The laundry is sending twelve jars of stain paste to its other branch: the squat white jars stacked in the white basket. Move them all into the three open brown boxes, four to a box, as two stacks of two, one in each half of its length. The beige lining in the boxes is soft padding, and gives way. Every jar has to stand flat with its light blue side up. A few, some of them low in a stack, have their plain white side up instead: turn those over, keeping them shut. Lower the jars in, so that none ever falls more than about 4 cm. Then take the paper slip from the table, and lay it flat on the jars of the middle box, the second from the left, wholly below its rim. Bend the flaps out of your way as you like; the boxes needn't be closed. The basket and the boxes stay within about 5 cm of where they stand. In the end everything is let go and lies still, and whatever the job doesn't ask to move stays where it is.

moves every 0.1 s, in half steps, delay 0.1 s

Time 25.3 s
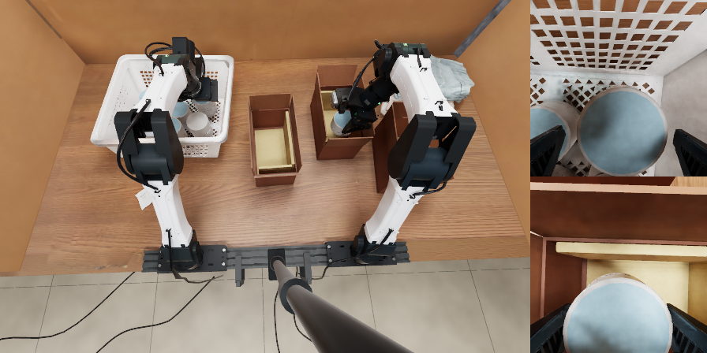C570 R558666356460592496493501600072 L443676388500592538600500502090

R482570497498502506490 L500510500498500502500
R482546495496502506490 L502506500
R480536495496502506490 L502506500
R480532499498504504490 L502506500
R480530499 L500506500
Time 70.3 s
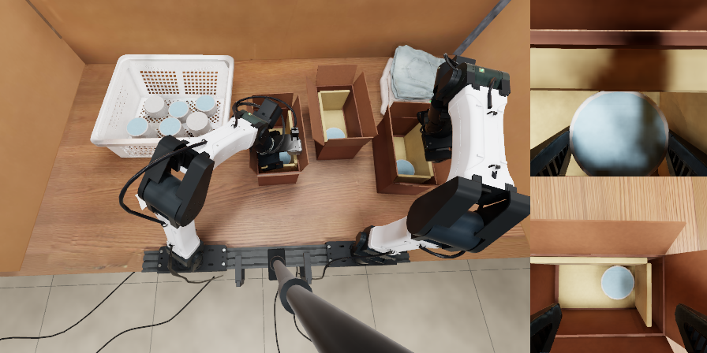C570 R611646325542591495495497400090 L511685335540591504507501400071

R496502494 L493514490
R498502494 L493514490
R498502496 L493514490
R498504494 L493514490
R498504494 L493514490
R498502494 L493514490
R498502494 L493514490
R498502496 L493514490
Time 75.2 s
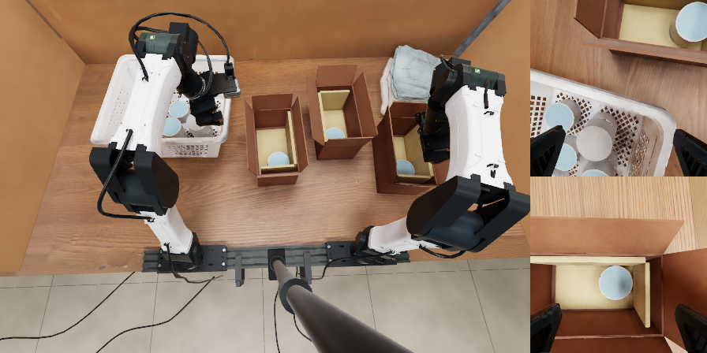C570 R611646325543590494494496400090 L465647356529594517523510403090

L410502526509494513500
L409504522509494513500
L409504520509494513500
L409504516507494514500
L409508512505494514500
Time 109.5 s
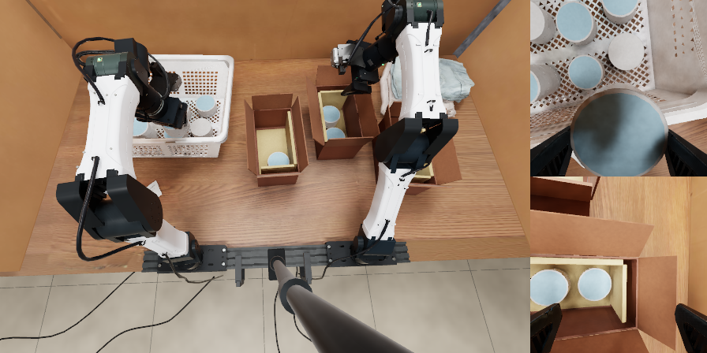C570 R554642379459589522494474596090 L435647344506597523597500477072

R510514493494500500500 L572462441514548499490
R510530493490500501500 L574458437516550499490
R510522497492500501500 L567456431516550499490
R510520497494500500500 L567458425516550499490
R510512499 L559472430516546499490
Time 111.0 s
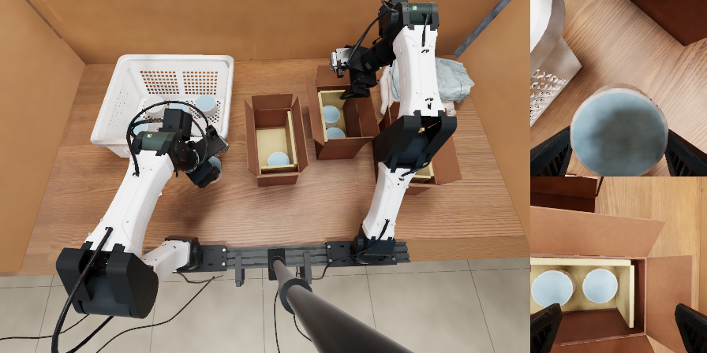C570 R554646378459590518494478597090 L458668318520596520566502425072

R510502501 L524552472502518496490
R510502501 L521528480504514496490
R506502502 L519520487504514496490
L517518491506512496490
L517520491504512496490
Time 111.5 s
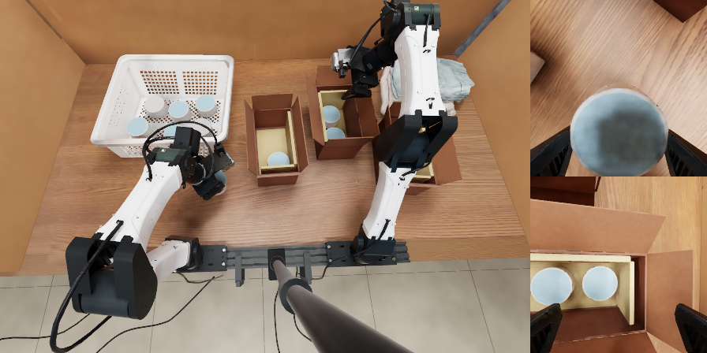C570 R556647378459590518495478597090 L460680313522596516560500420072

L517512491504510496490
L516508497504508496490
L516508501504506496490
L514510503504506496490
L514510503502506496490
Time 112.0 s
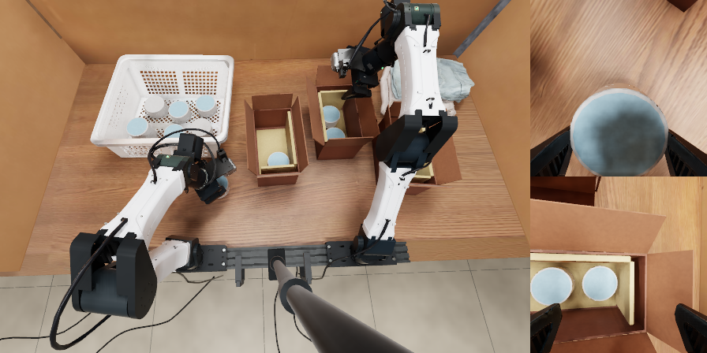C570 R555647378459590518495478597090 L461685312522596516558500418072

L514506501502504496490
L514506503502504496490
L514506503504504496490
L512504503502504496490
L512498501
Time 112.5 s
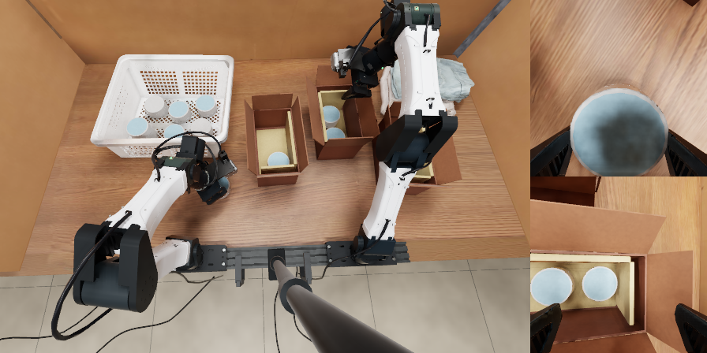C570 R555646378459590518495478597090 L461689312523596516557500418072

L512492503504504496490
L512492503504504496490
L512492503504504496490
L512492501
L512492501
L512492501
L512492501
L512492501
L510492501
L508492503
L504492504
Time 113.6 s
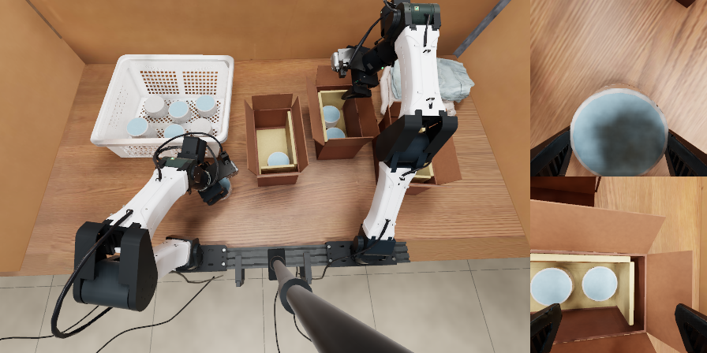C570 R555646378459590518495478597090 L462689312524596515556499417072

L502494504
L500494504
L500494504
L500494504
L500494504
L500494504
L500494504
L500496504
hold
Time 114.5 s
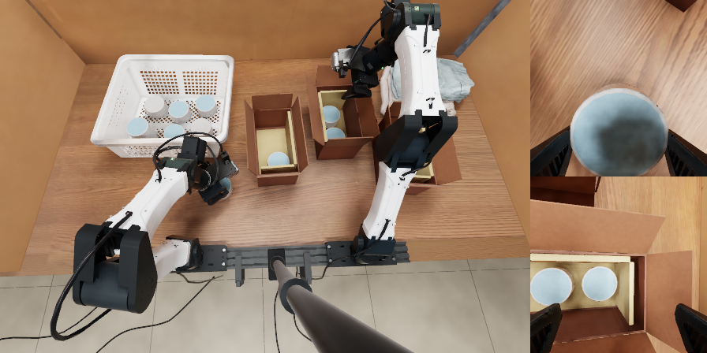C570 R555646378459589518495478597090 L462688312525596516556499417072

hold
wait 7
L501488510504500500520
L501478520510500499520
L501450520512500499517
L499428520514500499500
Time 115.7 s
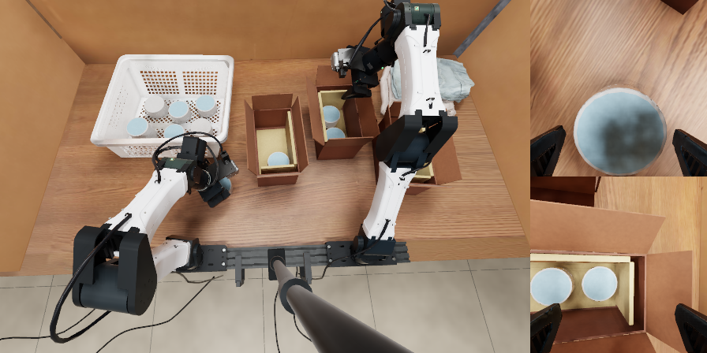C570 R555646378459589518495478597090 L463687312525595518556501417089

L497402512512498499500
L494388504508498499500
L494378523506492500500
L491376545506486500500
L490384559504480500500
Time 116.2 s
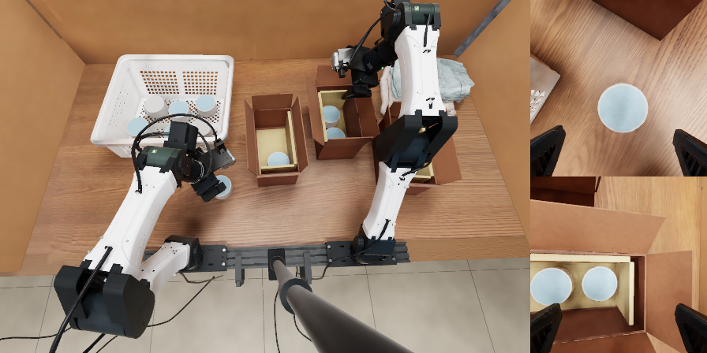C570 R555646378459589518495478597090 L463662315526594524556506417090

L486400563498476500500
L483422565494474500500
L479436570494472502500
L477458570494470502500
L475472570494468502500
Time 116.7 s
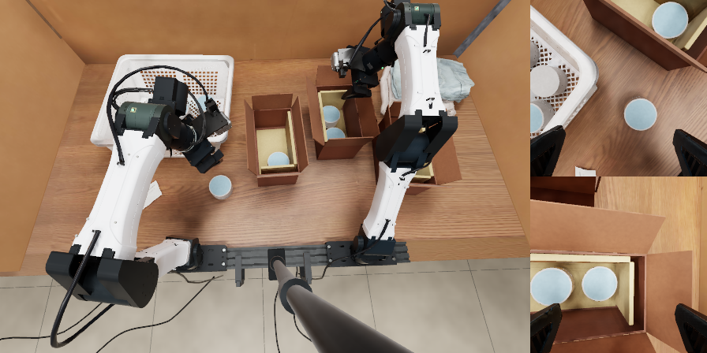C570 R555646378459589518495478597090 L463645326525593527563505423090

L471490574492466503500
L469502578492466503500
L466512583494464502500
L464516585496464502500
L464514589498462502500
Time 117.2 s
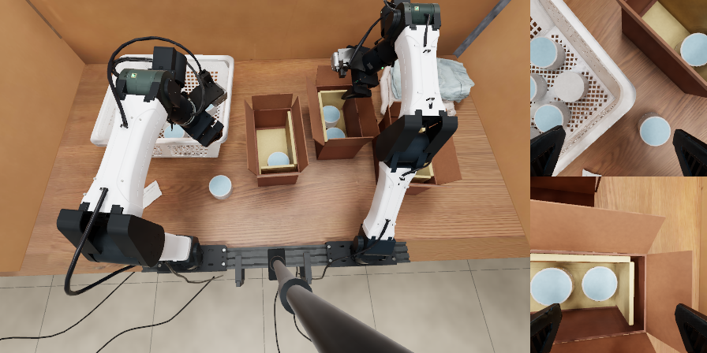C570 R555646378459589518495478597090 L460643341522593529575503434090

L464512591498462502500
L462512593498462500500
L458510593500462500500
L456510593500462500500
L456510593502462500500
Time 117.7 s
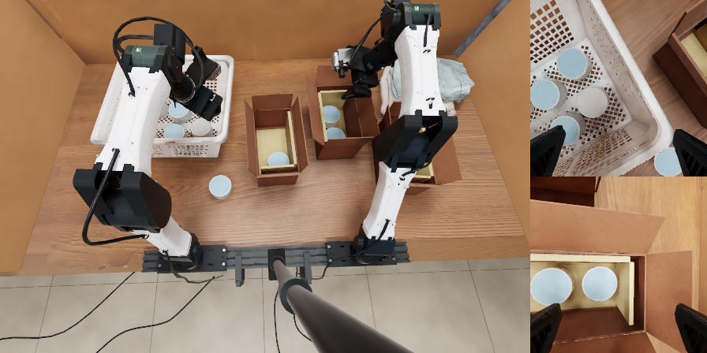C570 R555646378459589518495478597090 L457643358518592534585503448090

L454512593502462500500
L452514592500462500500
L452524588500462500500
L451534580500462500500
L455556567498466500500
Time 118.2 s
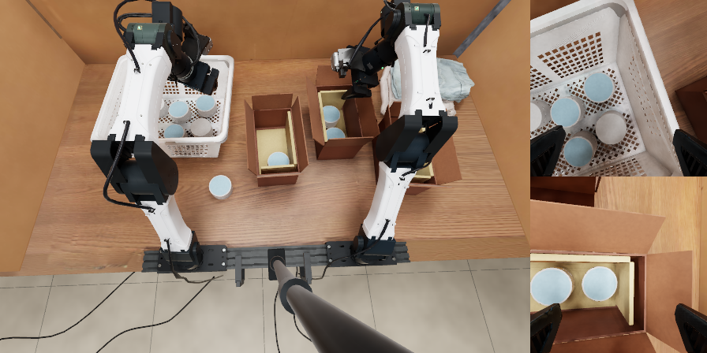C570 R555646378459589518495478597090 L452643376513590541593503464090

L454572561498470500500
L457586547496474500500
L460592535494476500500
L463592517488478501500
L466594506484482501500
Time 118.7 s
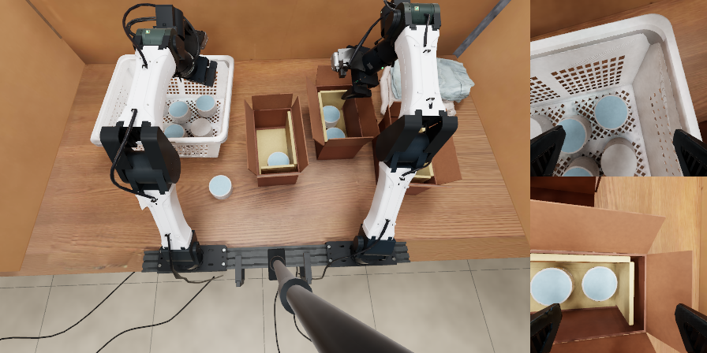C570 R555646378459589518495478597090 L448651388510587549597502476090

L468588502486484501500
L470584500486486503500
L470578498486486503500
L472574498486486503500
L472568496486488503500
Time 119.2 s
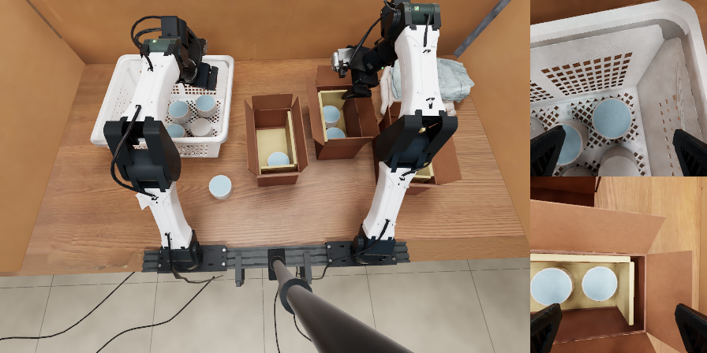C570 R555646378459589518495478597090 L447658390509587549598501479090

L472566494486488503500
L471566492486490503500
L473568492486490503500
L473568492486490503500
L473562492486490503500
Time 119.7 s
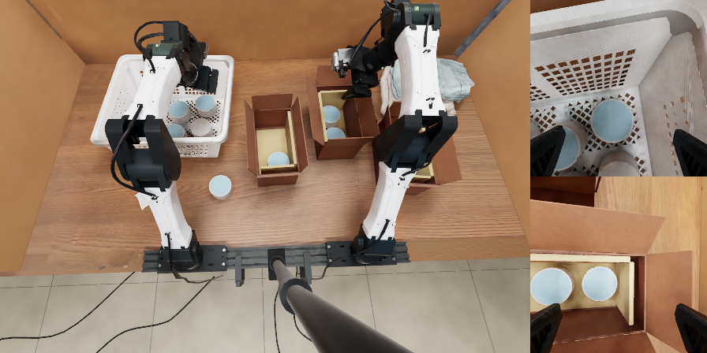C570 R555646378459589518495478597090 L447661390509587549598501480090

L473558490486490503500
L473554492488490503500
L473552492488490503500
L475550490488490503500
L475548492488490503500
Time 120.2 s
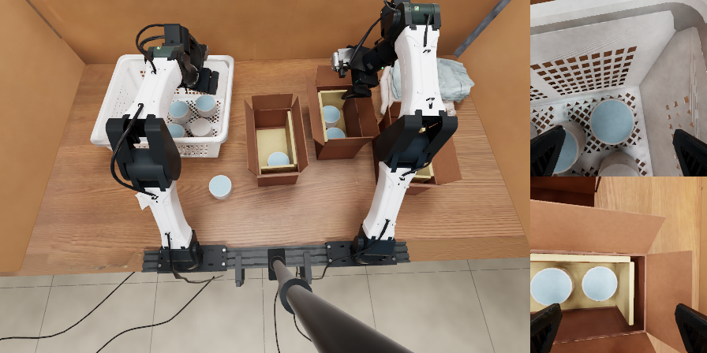C570 R555646378459589518495478597090 L447663390509587548598501480090

L475546490488490503500
L475544492488490503500
L475544492488490503500
L475544492488490503500
L475544492488490503500
L475544492488490503500
L477540492488492503500
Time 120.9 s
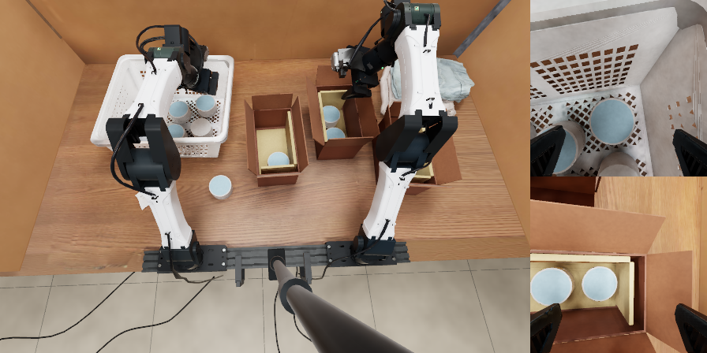C570 R555646378459589518495478597090 L446664390509588548598501481090

L483530493492494503500
L494514494
L498506496
hold
hold
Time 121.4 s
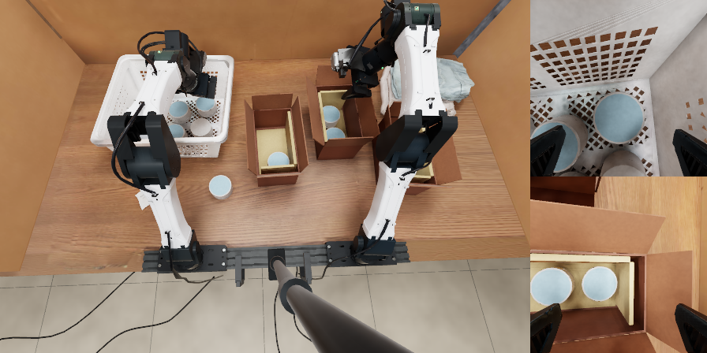C570 R555646378459589518495478597090 L444669389506590544599501484090

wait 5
L498518500498500500500
L498540502496500500500
L496560498492500501500
L496570496490500501500
L496564494490500501500
